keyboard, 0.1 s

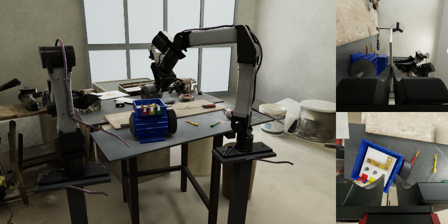R -36 266 1095, -43 78 45, 79 8 61, 25. L -307 299 1085, 58 2 82, -1 -100 3, 4. Camera 484, 0 32 95, 100 0 0

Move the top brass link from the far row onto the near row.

R> a3 f2 i1 q4 x1 L> x4
